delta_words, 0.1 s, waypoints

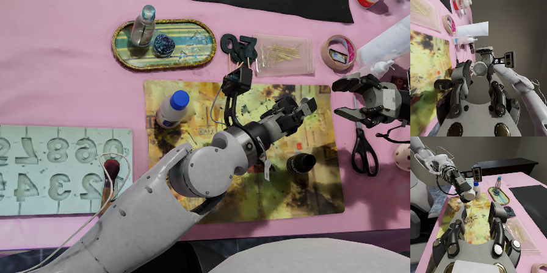R 446 642 253, -99 8 6, 6 5 100, 51. L 375 649 228, 83 9 55, 14 -99 -5, 32. Camera 849, 27 93 23, 96 -28 0

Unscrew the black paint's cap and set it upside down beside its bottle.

R right 17 up 10 away 11 tipnear 4 cw 16 tipright 6 open 1 L right 4 down 26 near 23 tipaway 6 cw 7 tipleft 15 close 11
